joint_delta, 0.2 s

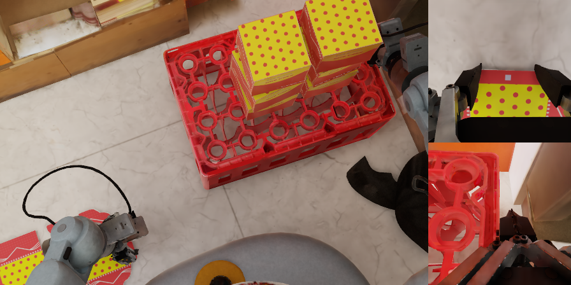R joints -70 51 31 79 34 -22 -3, 496 -504 194, 74 -9 -66, -6 -100 7, 0. L joints 54 -59 15 -77 31 23 50, 280 156 11, 1 -21 -98, -100 -3 0, 65. Camera 145 -1 1365, 20 -8 -98, -36 -93 0

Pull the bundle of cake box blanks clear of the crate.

L506520491504492481497501
